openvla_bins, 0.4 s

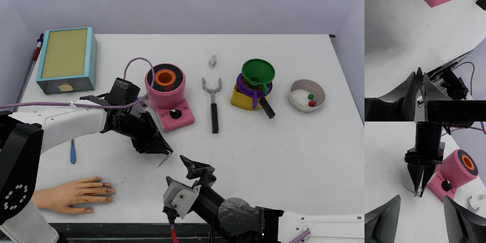R -14 111 604, -74 -53 41, 51 -85 -17, 55. L -43 76 736, 64 35 69, 68 -68 -29, 8. Camera 727, 1 -51 -86

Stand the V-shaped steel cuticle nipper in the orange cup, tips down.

128 128 128 128 128 129 154 136 132 131 107 131 112 0
